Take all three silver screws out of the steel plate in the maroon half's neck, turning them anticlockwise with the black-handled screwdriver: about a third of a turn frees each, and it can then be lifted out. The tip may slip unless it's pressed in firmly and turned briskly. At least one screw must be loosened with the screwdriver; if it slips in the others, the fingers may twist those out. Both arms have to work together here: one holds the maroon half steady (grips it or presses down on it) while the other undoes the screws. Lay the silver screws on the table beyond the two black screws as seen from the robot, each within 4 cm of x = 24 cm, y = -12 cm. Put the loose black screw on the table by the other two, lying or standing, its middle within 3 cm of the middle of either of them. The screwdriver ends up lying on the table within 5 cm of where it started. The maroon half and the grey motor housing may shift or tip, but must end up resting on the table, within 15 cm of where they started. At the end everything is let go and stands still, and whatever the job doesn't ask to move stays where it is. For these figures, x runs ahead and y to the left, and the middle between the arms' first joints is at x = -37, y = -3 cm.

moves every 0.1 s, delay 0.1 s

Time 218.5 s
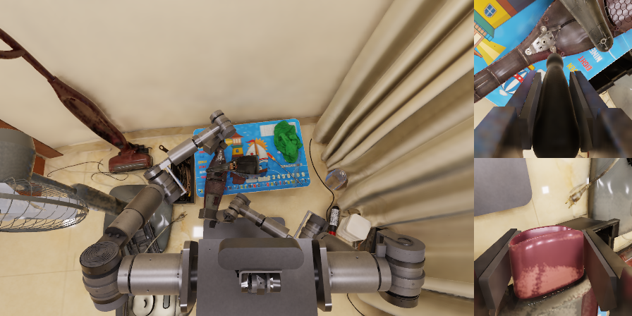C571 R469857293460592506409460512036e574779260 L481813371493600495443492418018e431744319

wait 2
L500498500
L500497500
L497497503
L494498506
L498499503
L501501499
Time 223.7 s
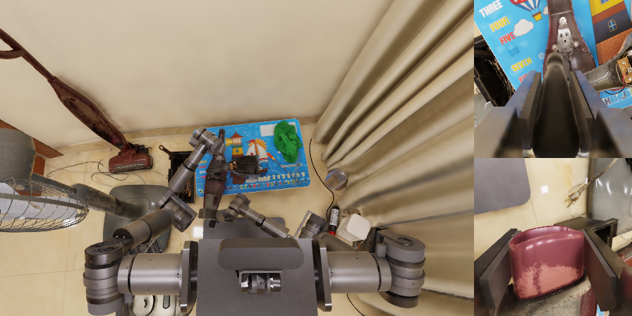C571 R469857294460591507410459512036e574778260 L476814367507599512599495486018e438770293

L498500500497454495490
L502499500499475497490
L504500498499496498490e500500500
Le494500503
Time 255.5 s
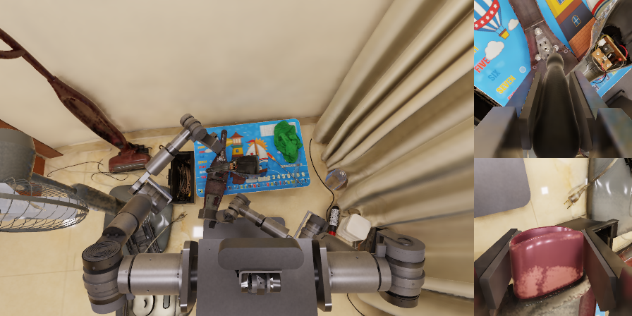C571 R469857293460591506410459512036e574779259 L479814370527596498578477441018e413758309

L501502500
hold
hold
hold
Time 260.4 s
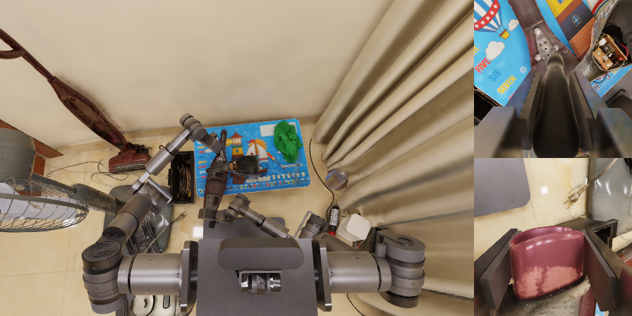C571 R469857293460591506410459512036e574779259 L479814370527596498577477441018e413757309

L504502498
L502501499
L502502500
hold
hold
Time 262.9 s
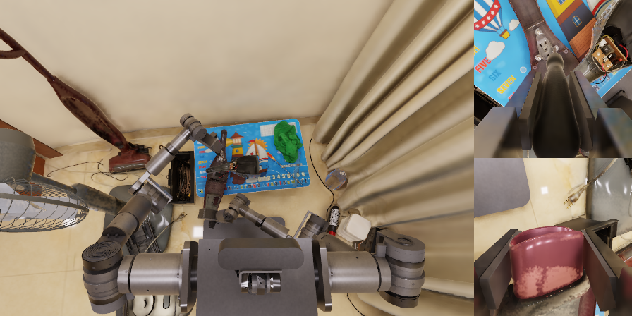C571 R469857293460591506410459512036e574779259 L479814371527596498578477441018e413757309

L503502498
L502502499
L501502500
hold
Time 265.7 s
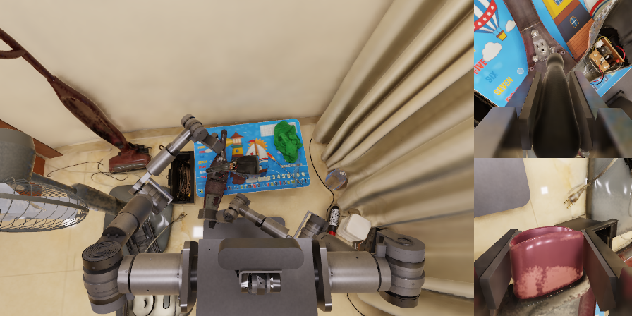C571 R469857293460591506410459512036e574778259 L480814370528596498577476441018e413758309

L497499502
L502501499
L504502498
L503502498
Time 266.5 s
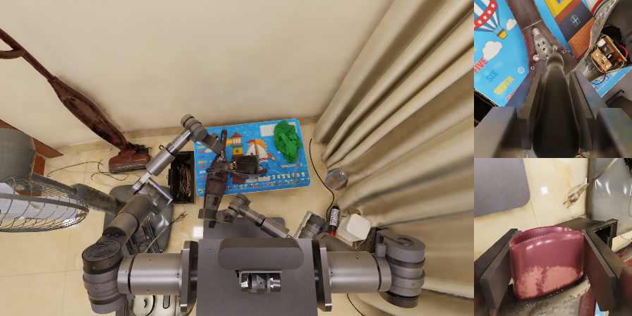C571 R469857293460591506410459512036e574778259 L480814370528596498578476441018e413758309

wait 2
L499498500
L499497499
L496497502
L493497504
L497499501
L502501499
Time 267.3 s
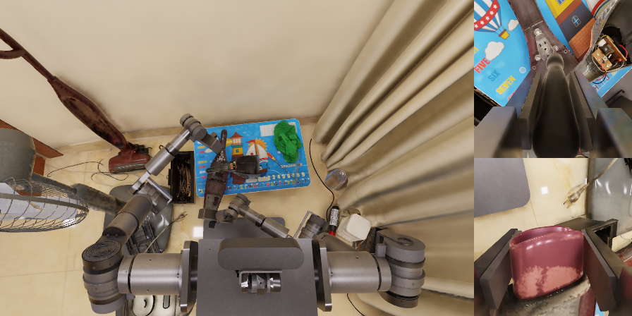C571 R469857293460591506410459512036e574779259 L479814370528596498577476441018e413758309

L503502498
L503502498
L502502499
L500502500
hold
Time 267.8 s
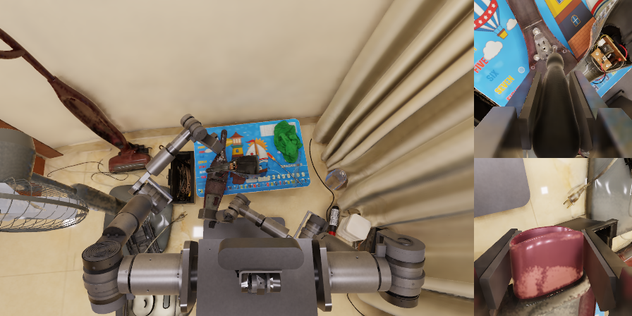C571 R469857293460591506410459512036e574778259 L479814370528596498578476441018e413758309

hold
hold
hold
L500501500
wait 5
L500501500501505500490
L500501500502510500490
L500500500499496500490
L499500500495482501490
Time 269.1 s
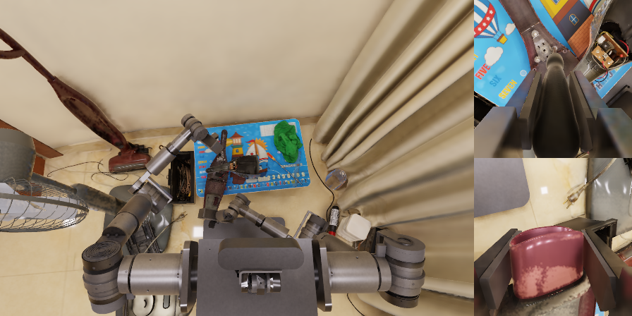C571 R469857293459591506410459513036e574778259 L480814370527596498575477437018e413757309

L501501499498494500490
L501500500502508499490
L499500500502506500490
hold
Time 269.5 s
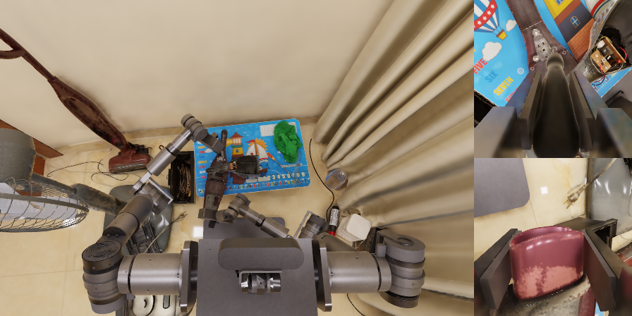C571 R469857293459591506410459513036e574778259 L480814370528596498577476441018e414758309

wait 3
L500499500
L500497499
L496497501
L493497504
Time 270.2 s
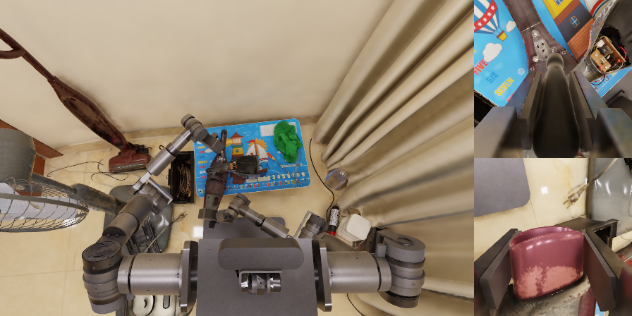C571 R469857293460591506410459512036e574778259 L479814370527596498577477441018e413758309

L497499502
L503500500
L504502498
L503502498
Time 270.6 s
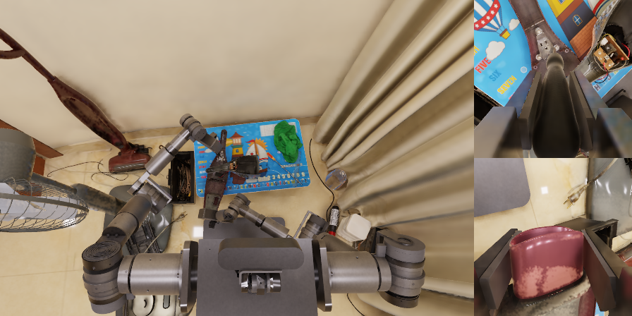C571 R469857293460591506410459512036e574778259 L479814370527596498577477441018e413758309

L502501499
L501502500
hold
hold
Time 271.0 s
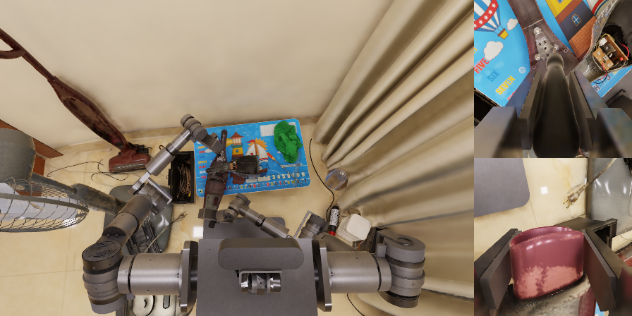C571 R468857293459591506410459513036e574778259 L479815370527596498577477441018e413758309

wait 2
L500498500
L500496499
L498496501
L496496504
L499498502
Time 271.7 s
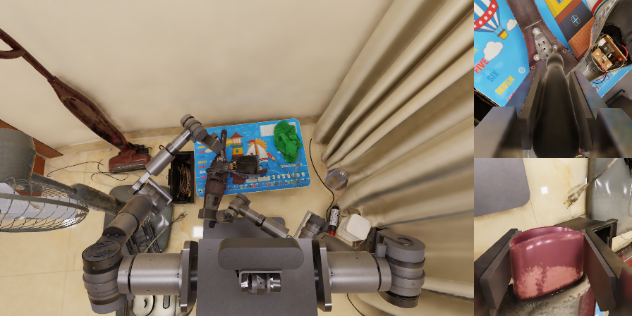C571 R469857293460591506410459512036e574778259 L479814370527596498577477441018e413758309

L502500499
L504501498
L504502498
L502502499
L501502500
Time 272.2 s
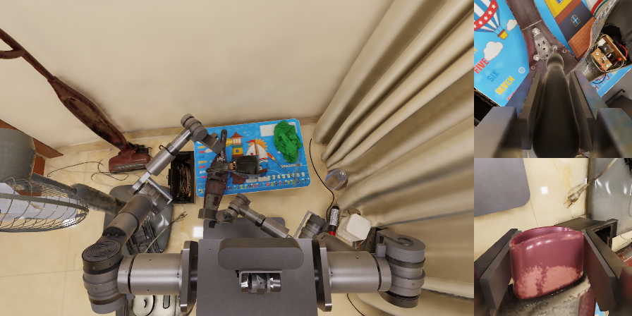C571 R469857293460591506410459512036e574778259 L479814370527596498577477441018e413758309

hold
hold
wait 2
L500500500501504500490
L500500500502509500490
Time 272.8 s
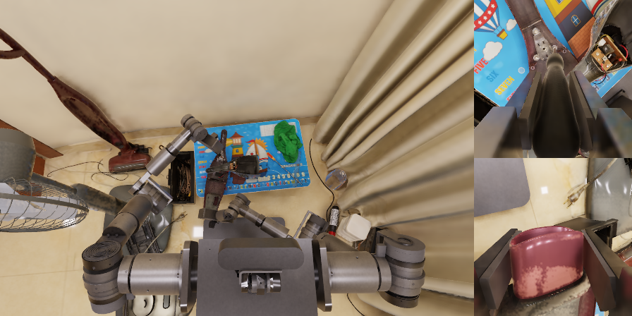C571 R469857293459591506410459512036e574778259 L480814370527596498576477439018e413758309

L499500501499496500490
L499500501495482500490
L501500499498494500490
L501500499502508500490
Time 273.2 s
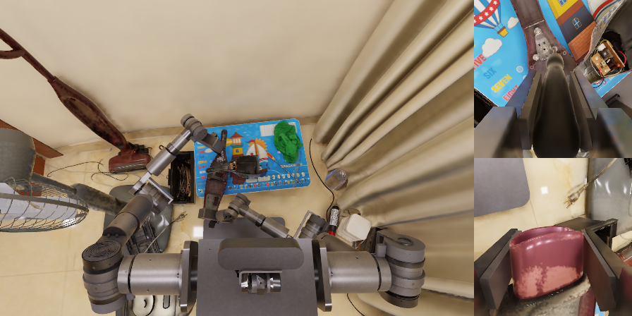C571 R469857293459591506410459512036e574778259 L480814370528596498581476446018e414758309

L500500500502506500490
hold
hold
hold
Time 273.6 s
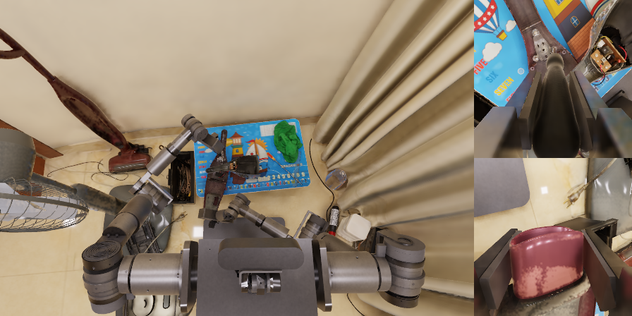C571 R469857293459591506410459512036e574778259 L480814370527596498577477441018e414758309

L499498500
L499497500
L497497502
L494497504
L497499502
L502501499
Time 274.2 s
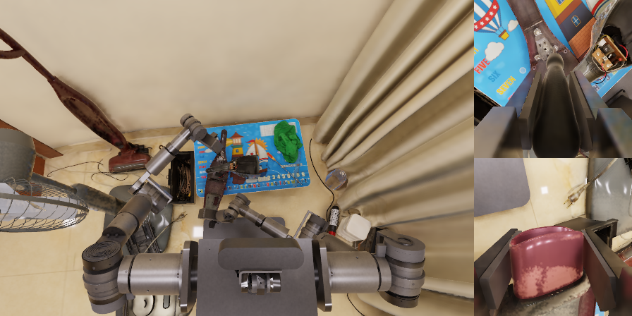C571 R469857293460591506410459512036e574778259 L479814371527596498577477441018e413757309

L504502498
L504502498
L502502499
L501502500
hold
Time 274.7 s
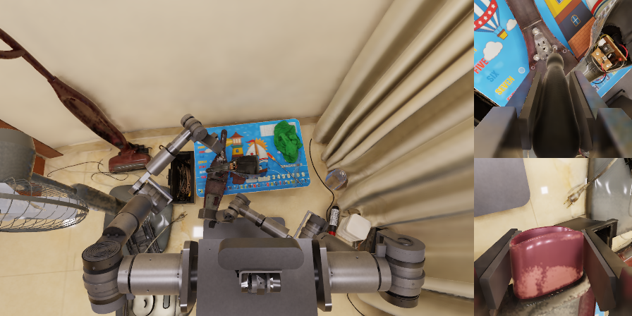C571 R469857293460591506410459512036e574778259 L479814370527596498577477441018e413758309

hold
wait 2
L503500497501499502490
L506501495503499505490
L510501493505499507490
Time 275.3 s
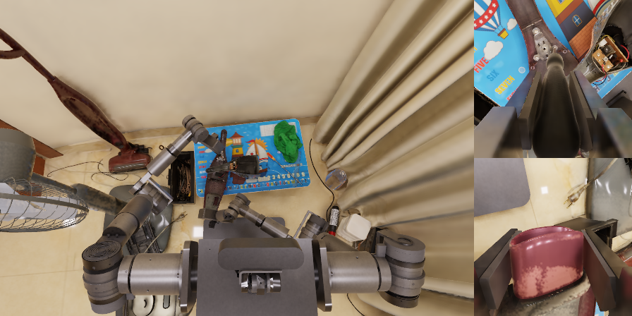C571 R469857293460591506410459512036e574778259 L480815370525597499578479442018e414758309

L513500491507499508490
L512501490506499508490
L512501491505499507490
L508500495503500504490
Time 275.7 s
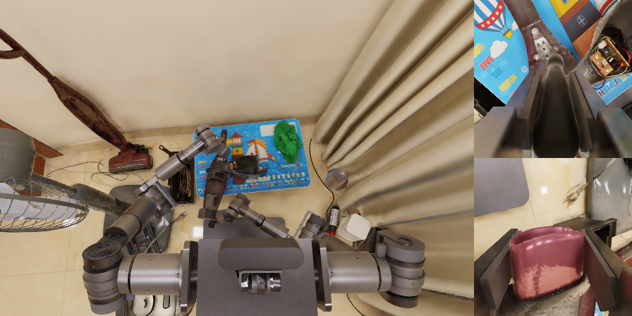C571 R468856293459591506410459513036e574778260 L485814367513599509581494442018e419760307

L503501497
hold
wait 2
L500500500499489498490
L500499500498478497490
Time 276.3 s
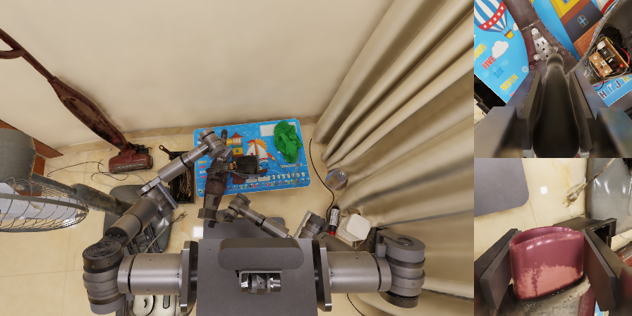C571 R468856293459591506410459513036e574778260 L486814366511599511584497445018e421761306

L500500499496466496490
L500501499495456495490
L501501497494454495490
L502501497494453494490
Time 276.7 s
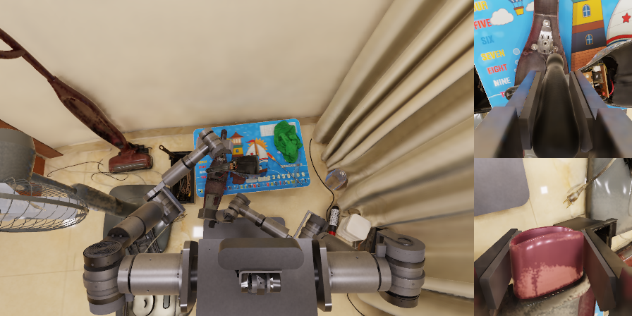C571 R469857293459591506410459512036e574778260 L485814366510599511599490500018e427765302

L502501497495453494490e514507489
L502501497495454494490e511505491
L500500499495454495490
L502499497494453495490
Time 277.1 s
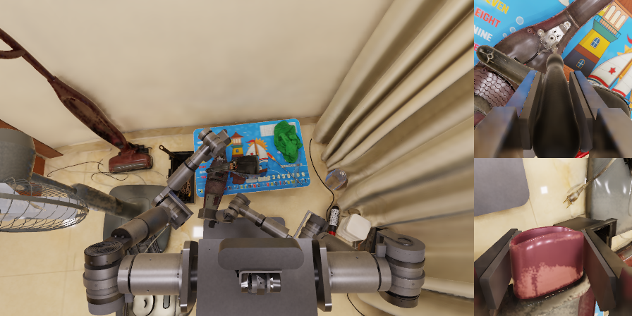C571 R469857294459591506410459512036e574778260 L484814366510599511571485568018e434768297

L504499496494454494490e515503491
L504500496495454494490e511502492
L500501498495454496490
L503500497495454495490
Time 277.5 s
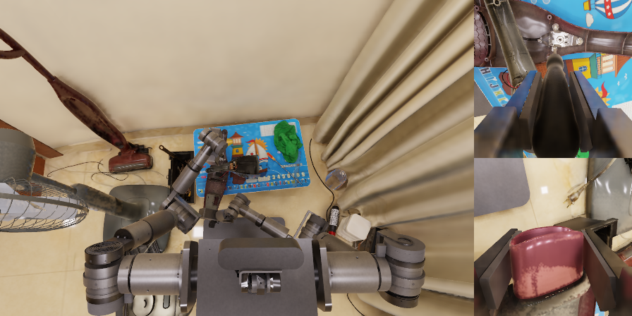C571 R469857293460591506410459512036e574778260 L484814365510599511504489599018e442769292

L504500498497475496490e509500495
L504500498499496498490e496501502
L498500501
hold
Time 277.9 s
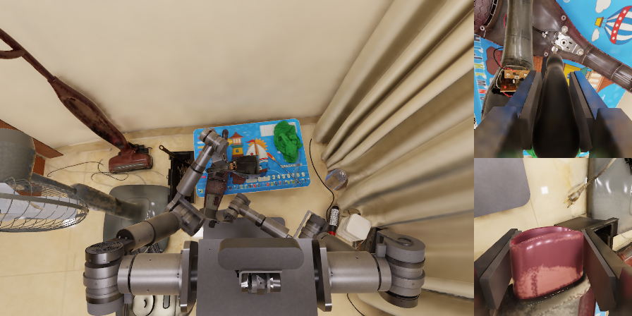C571 R469857293460591506410459513036e574778260 L485814364511599511473493596018e446769290

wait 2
L500498500500502500490
L500497499500504501490
L499496500e483499510
L499495500e478499512
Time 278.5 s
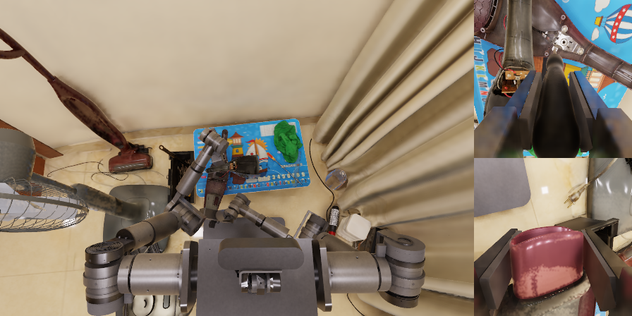C571 R469857293460591506409460513036e574778260 L485814364511599510475493597018e445769290

L495494501
L497494500
L500496500e491499505
L500499501e491499504
